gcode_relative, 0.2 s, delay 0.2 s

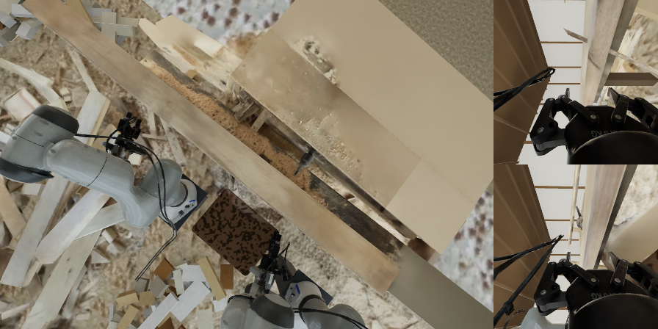R 151 -93 56, 94 34 0, 0 -1 -100, 88. L 151 812 53, 94 34 0, 0 0 -100, 88. Camera 196 127 1094, 11 9 -99, 63 -78 0

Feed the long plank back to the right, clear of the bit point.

M2
